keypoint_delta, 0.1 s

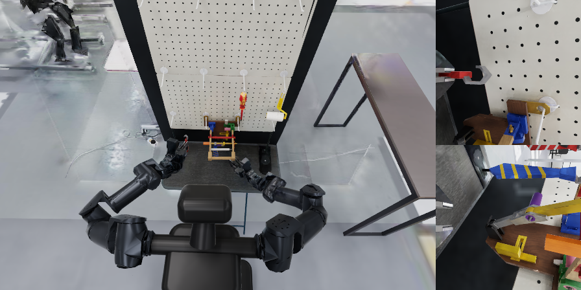R 89 1182 687, -57 25 78, 77 -16 61, 20. L -169 1066 715, 34 33 88, 93 0 -36, 5. Camera 1369, 0 83 55, 100 -1 0

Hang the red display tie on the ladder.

R500500500504499503497501498 L507520489518502487528503488
